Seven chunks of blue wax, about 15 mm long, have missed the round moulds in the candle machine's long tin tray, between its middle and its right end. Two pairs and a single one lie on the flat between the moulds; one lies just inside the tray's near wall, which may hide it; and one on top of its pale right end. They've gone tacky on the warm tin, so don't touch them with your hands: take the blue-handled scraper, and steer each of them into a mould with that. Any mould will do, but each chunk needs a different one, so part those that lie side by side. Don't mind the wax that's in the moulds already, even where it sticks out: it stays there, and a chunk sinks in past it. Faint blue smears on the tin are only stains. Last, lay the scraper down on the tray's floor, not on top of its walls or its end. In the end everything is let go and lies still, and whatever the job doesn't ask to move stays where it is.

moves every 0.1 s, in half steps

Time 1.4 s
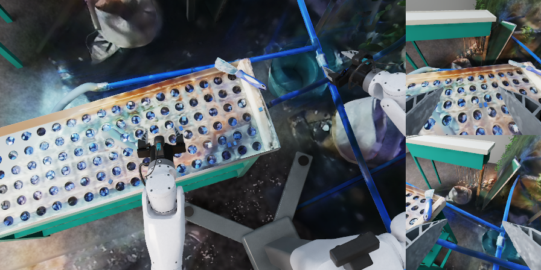C577 R605811385451558565579499561082e686795286 L467809326490557582599499513082e481792198

R479512496500496503500 L475496483500496500500
R458526494499492504500 L451492467500494500500
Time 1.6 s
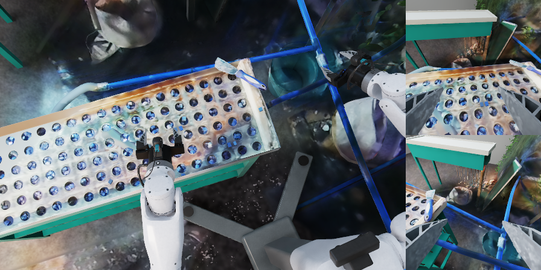C577 R603813385450558564578499562082e686796287 L465809324489557582599499514082e480791197

R446536491497490506500 L435490457500492500500
R460522494499494504500e496494510 L452494468500494500500e491450465
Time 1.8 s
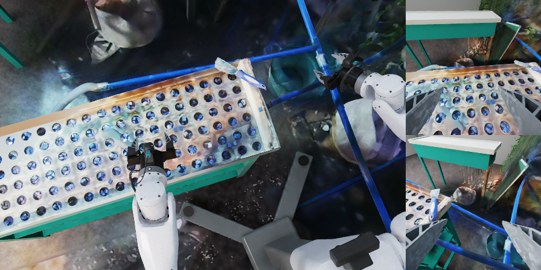C577 R599815384447557563577501564082e684797287 L460808321488557581599499516082e480788193

R462522492499494504493e497490511 L452494468499494501500e492446466
R460524497500494503493 L444496460497494503500
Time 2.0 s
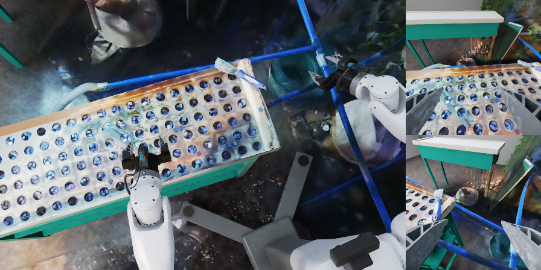C577 R594818383445556561575502566078e683796289 L454807317486557581598499518082e479782189

R451530492499492504500 L435492457499492501500
R459522492499492504500 L454496467499492501500
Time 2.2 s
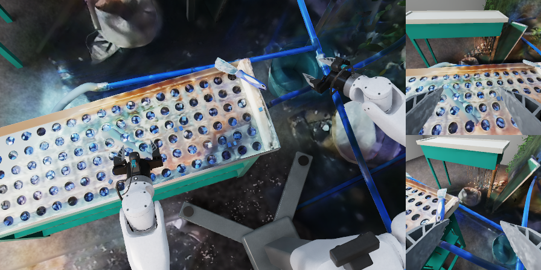C577 R590821383443556560574503568076e682798289 L450807314484557581598499520082e479778187

R460522494500494506495 L454494470500492500500
R455526494500492506495e483506511 L447492463500494500500
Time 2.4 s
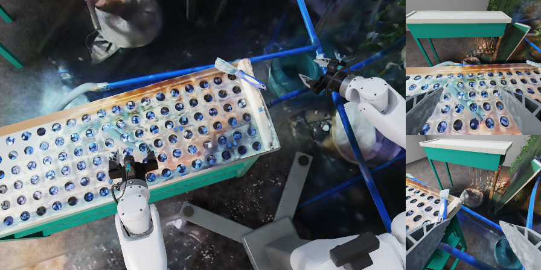C577 R585823382440555558572505570073e680799290 L444806310482557580597499523082e479774184

R445534487497490506500e479508512 L434490455499492501500
R463520494500494503500 L452494468499494501500
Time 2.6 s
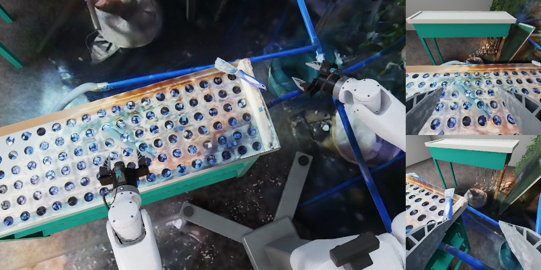C577 R581826381437554556569506572071e678800291 L438805306480557580597499525082e479770182

R460520494499494504500 L454494470499494501500
R453526492499492504500 L447492463500494500500
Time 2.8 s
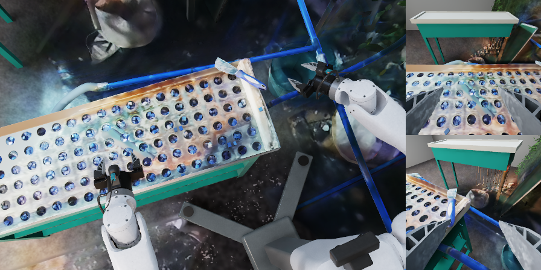C577 R577829381435553555568507573071e676801292 L434804303479557580596499527082e480767181

R445532489499490504500 L437492455500492500500
R459522492499494504500 L454498467499492501500
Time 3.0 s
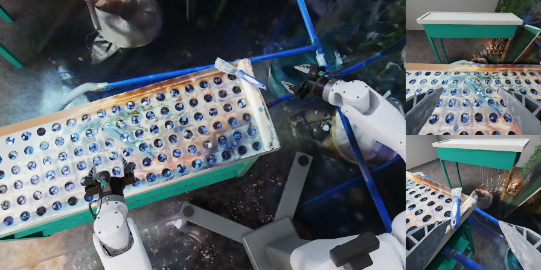C577 R572832380433553552565508575071e673803293 L428803299476556579596499529082e480763180

R460522494499494504492 L454498467499492501500
R453526492500492506492 L447496463500494500500
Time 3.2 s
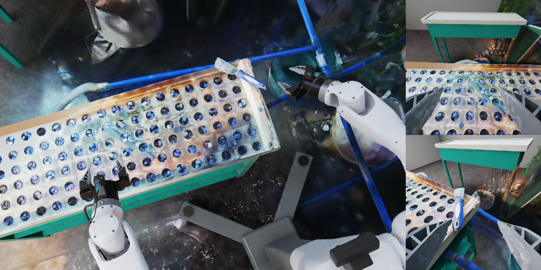C577 R569833380432552552564509576068e671804294 L425803297475556579595499531082e480761179

R448532489499490507500 L438492457499492501500
R461524491499494504500 L454496467499494501500
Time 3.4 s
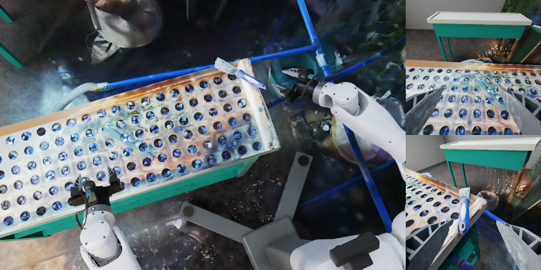C577 R564836379429550549561511578064e668806294 L419802293473556578594500533082e481759179

R468518495497496503500 L462496473500496500500
R469516497500494503500 L465498476499496499500
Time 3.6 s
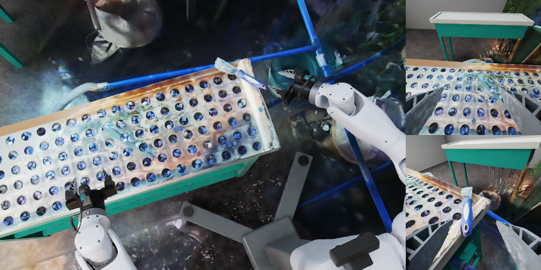C577 R560839378427550547560512579064e665807295 L415801290472557577594500534082e481759179

R470514495 L466496477499494501500
R476512495499496501500 L475494486
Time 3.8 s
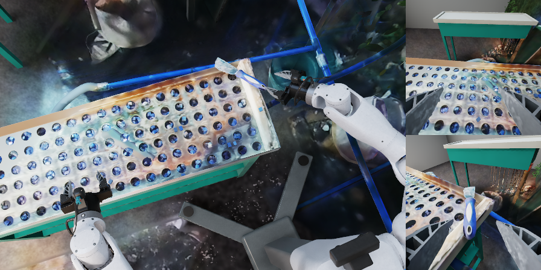C577 R558840378426549546558512580064e664807295 L412801288470557577593500536082e481759179

R480508497 L480498486
R487508498500498503500 L483498488501498499500
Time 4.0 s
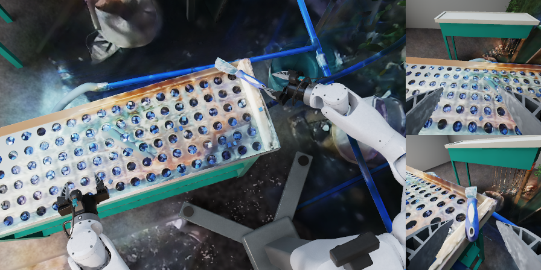C577 R556841377426549545558513581064e662808296 L410801286470557577593500537082e481759179

R486506497 L486496491
R489510497 L487496493
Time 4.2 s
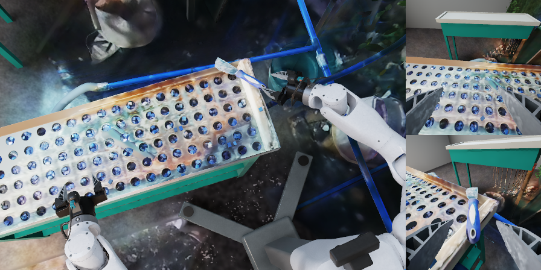C577 R555841377425548545557513581064e662808296 L409801285470557577593500537082e481759179

R487508496499498501500 L487498493500498500500
R489508497 L487498493
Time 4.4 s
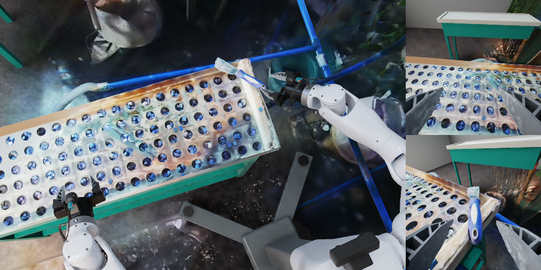C577 R554842377425548545557514581064e661808296 L407800284469557576593500538082e481760179

R492504500 L492498494
R494502500 L496498499
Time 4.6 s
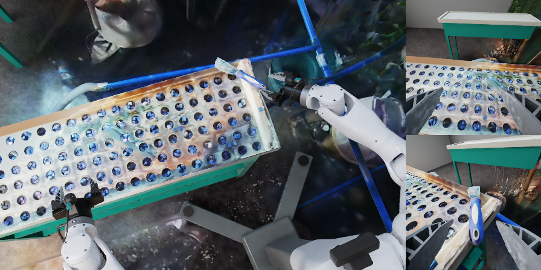C577 R554843377425548544557514581064e660809296 L406800284469557576593500538082e481760179

hold
hold
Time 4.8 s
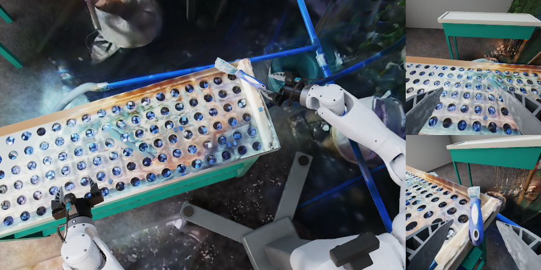C577 R553843377425548544557514581064e660809296 L406800284469557576593500538082e481761179

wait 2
R490516504
R483532508
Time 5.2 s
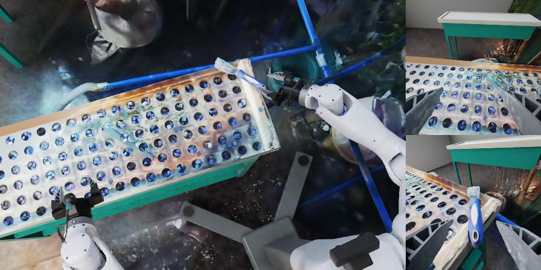C577 R552845378424548545557514581064e659809296 L406800284469557576593500538082e481761179

R486526503
R487520504
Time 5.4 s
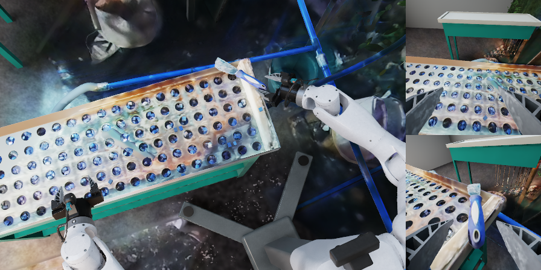C577 R551847378424548544557514581064e657810296 L406800284469557576593500538082e481761179

R487520507
R489522506
